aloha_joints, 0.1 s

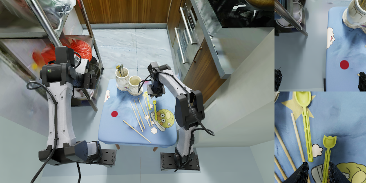R joints 22 114 95 -69 -2 14, 353 -78 83, 0 4 -100, 14 -99 -4, 27. L joints 12 77 99 -83 6 11, 280 273 304, 48 0 -87, -2 -100 -1, 94. Camera -102 19 869, 52 1 -85, 5 -100 2
[0.204, 1.347, 1.727, -1.448, 0.104, 0.194, 1.00, 0.382, 1.997, 1.657, -1.211, -0.039, 0.239, 0.29]

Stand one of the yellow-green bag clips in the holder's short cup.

[0.204, 1.347, 1.727, -1.448, 0.104, 0.194, 1.00, 0.369, 2.041, 1.607, -1.208, -0.049, 0.262, 0.30]
